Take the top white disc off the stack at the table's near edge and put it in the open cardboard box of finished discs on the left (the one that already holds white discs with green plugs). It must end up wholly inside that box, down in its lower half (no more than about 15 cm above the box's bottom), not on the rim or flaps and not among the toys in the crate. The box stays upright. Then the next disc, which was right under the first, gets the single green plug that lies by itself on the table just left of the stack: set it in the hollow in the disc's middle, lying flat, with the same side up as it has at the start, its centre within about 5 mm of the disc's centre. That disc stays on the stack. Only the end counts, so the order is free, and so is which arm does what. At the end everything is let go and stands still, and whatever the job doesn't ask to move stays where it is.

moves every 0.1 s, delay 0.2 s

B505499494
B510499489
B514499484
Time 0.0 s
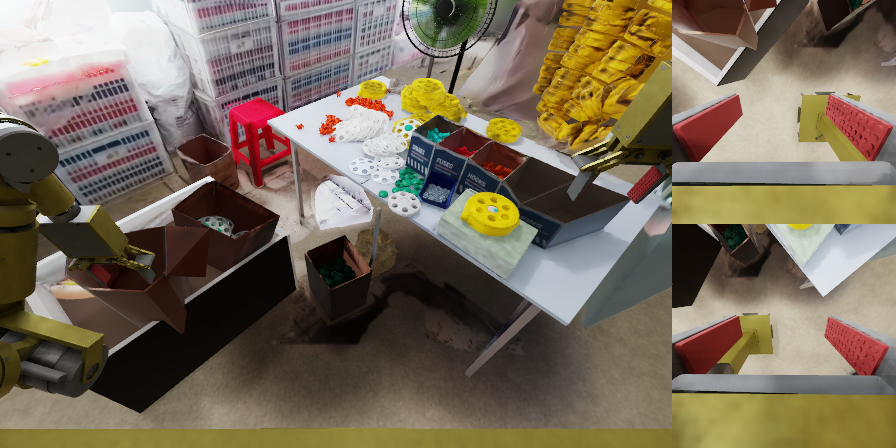C549 R609592341498600499600502496085e642564311 L397649336503600499600497502084e386619292 E500548

B518498484
B518498481
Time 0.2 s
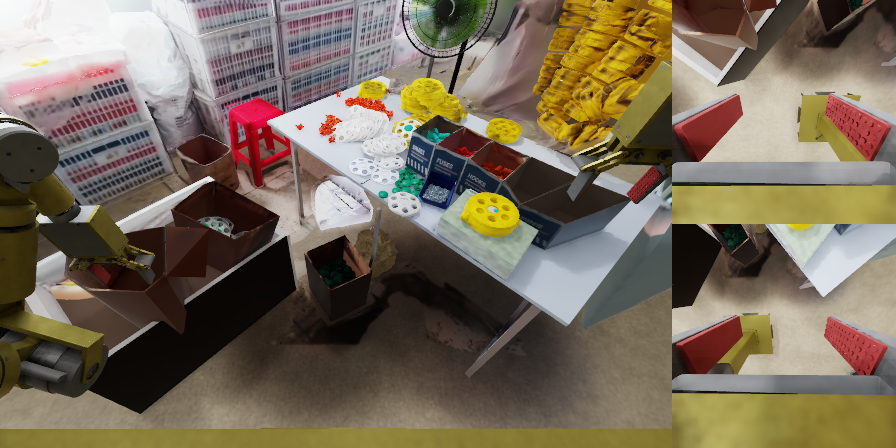C549 R610592341498600499600502496085e642564311 L397649337503600499600497501084e386619293 E500548

B519498480
B519498480
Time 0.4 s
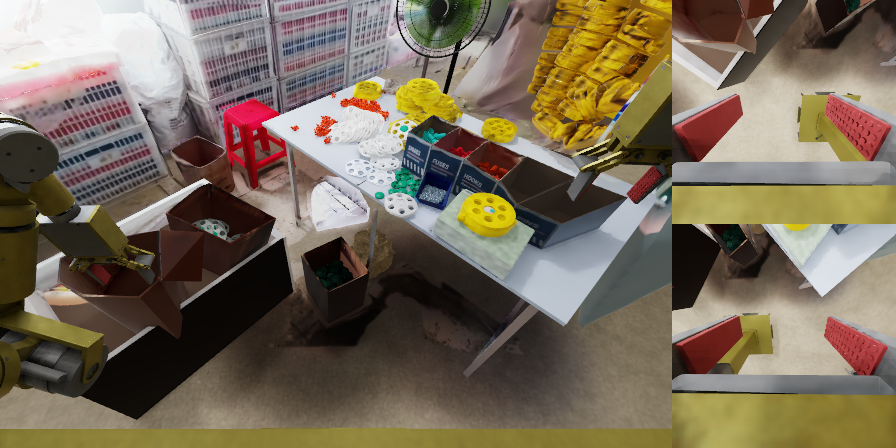C549 R607591343498600499600502495085e639563313 L395648341503600499600497501084e383619297 E500548

B519498479
B519498480
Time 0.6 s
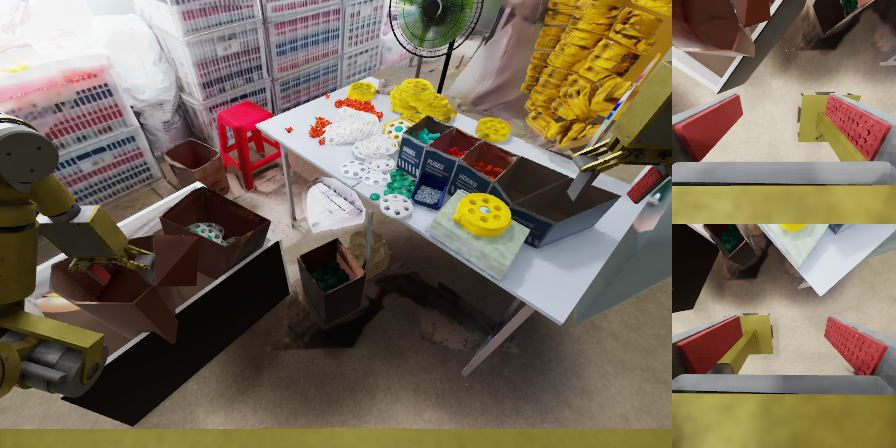C549 R605592341498600499600502494085e637563311 L393648340503600499600497500084e381619296 E500548

B519498480
B519498480
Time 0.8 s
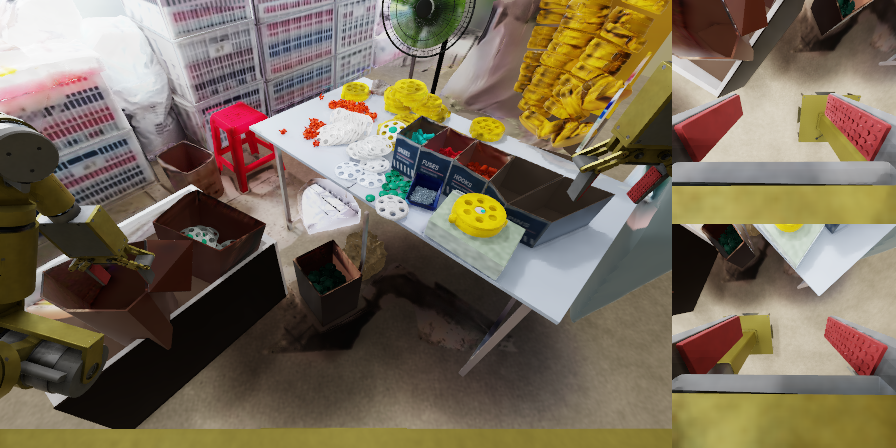C549 R607591341498600499600502495085e639563311 L395648338503600499600497501084e383619294 E500548

B519498480
B519498479
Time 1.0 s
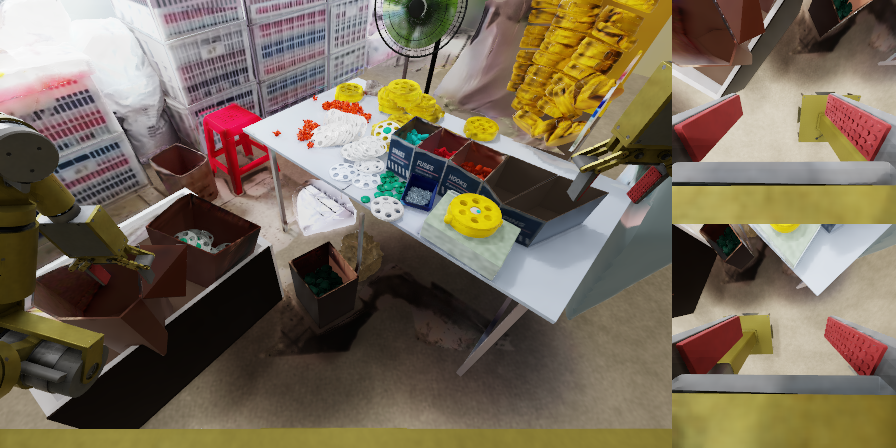C549 R609592340498600499600502495085e641564310 L397648337503600499600497501084e385619293 E500548

B518498479
B518497480
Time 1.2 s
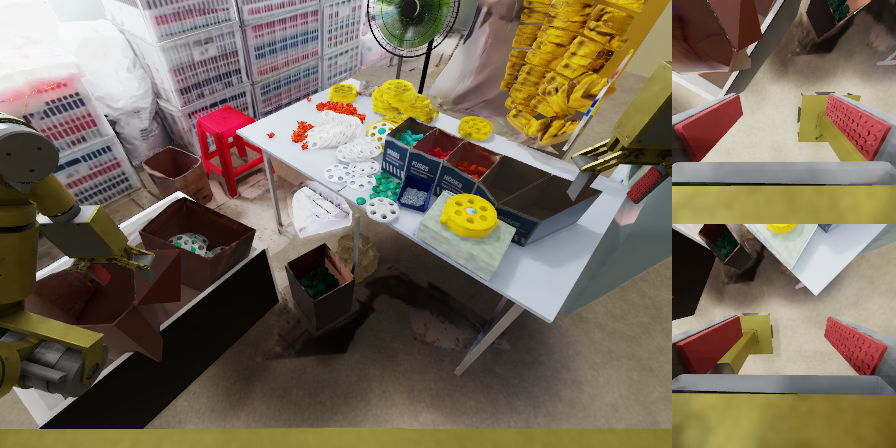C549 R606589338498600499600502496085e638561309 L393646334503600499600497502084e382616290 E500548

B518497480
B519498480
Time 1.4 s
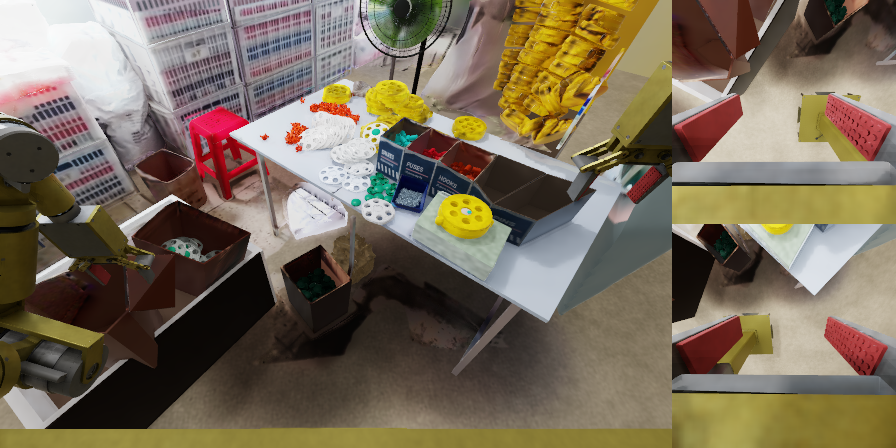C549 R605587341498600499600502495085e637559311 L393643339503600499600497500084e381614295 E500548

B519498480
B519498480
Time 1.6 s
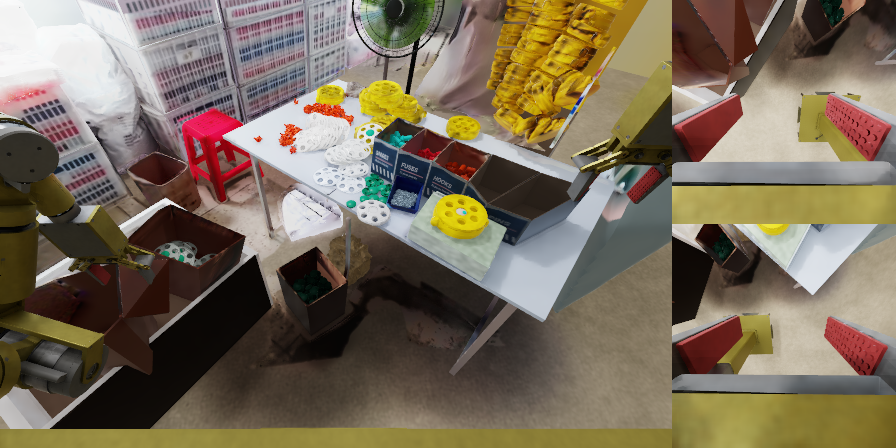C549 R604594342498600499600502495085e636566312 L391650339503600499600497501084e379621295 E500548

B519498480
B519498480
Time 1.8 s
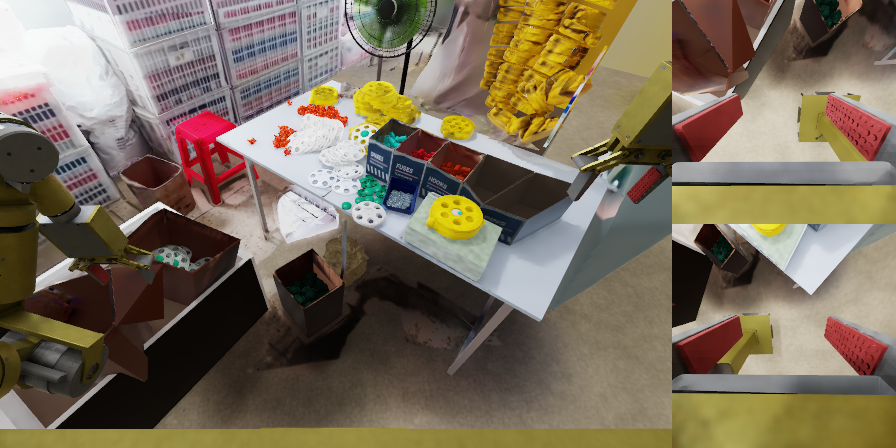C549 R610593337498600499600502496085e642565308 L397650332503600499600497502084e386620288 E500548

B519498479
B519498479
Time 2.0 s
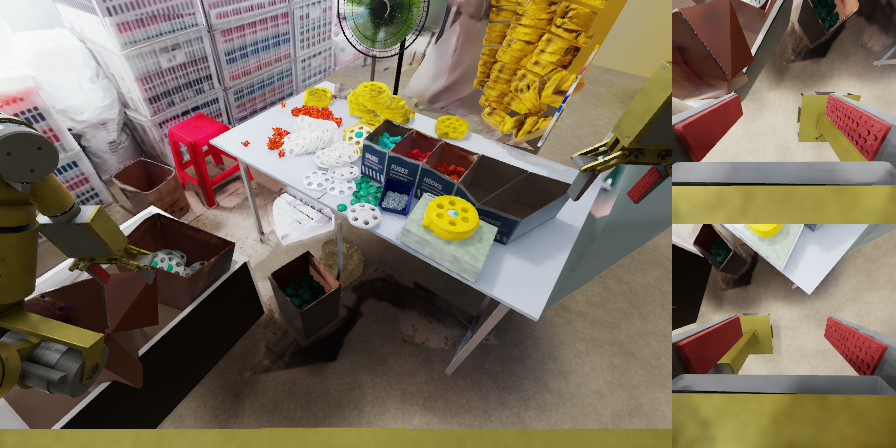C549 R611588338498600499600502495085e643560308 L399645336503600499600497500084e387616292 E500548

B519498479
B519498480
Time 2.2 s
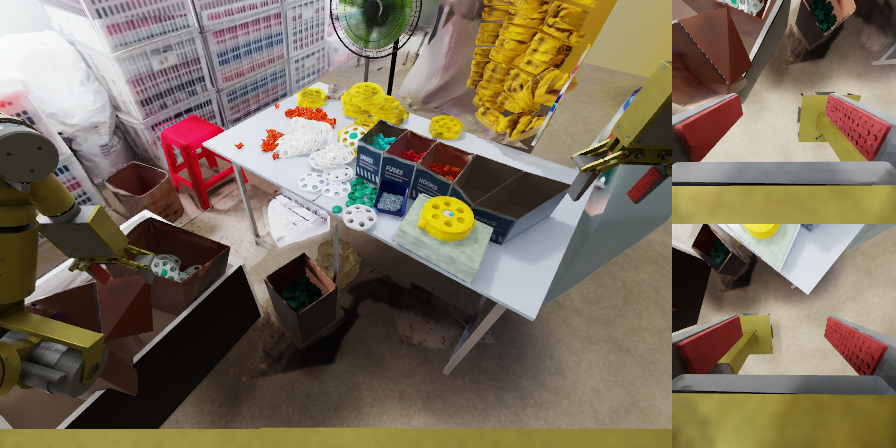C549 R606591340498600499600502495085e638563310 L394647337503600499600497501084e382618293 E500548

B519498480
B519498480
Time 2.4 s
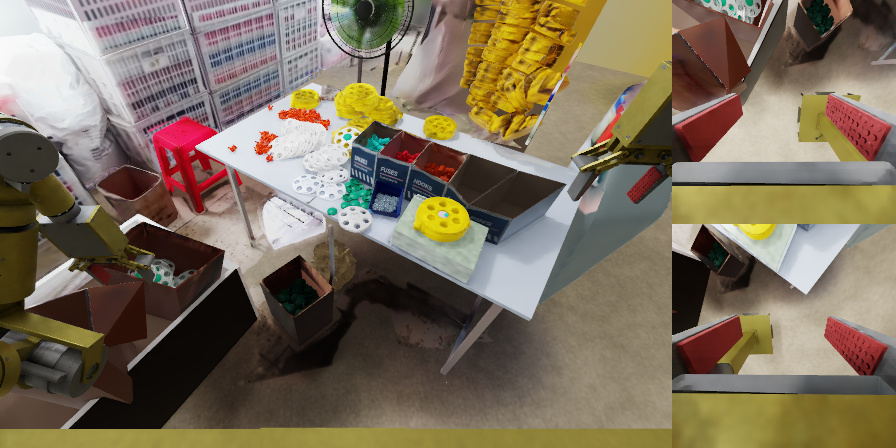C549 R606591340498600499600502495085e638563310 L394647337503600499600497501084e382618292 E500548

B519498480
B519498480
